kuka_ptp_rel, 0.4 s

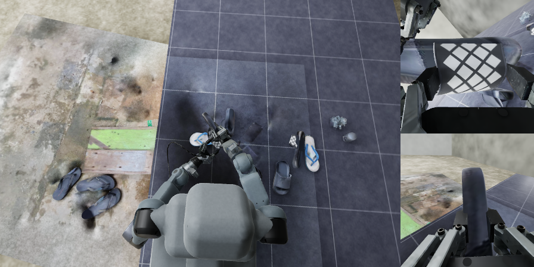R joints -72 73 11 112 2 -15 -17, 498 1 390, 78 59 -20, 62 -77 15, 21. L joints 80 -70 -3 -96 35 -23 -2, 404 -44 301, 73 -69 0, -52 -55 -65, 80. Camera 70 49 1541, 30 1 -95, 5 -100 1

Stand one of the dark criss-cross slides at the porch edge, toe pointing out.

R: PTP_REL {A1 0.00, A2 0.00, A3 -0.02, A4 -0.01, A5 0.00, A6 0.06, A7 0.02}
R: GRIP(50.0)
L: PTP_REL {A1 -0.04, A2 -0.16, A3 0.01, A4 0.08, A5 0.11, A6 0.01, A7 0.04}
L: GRIP(39.6)
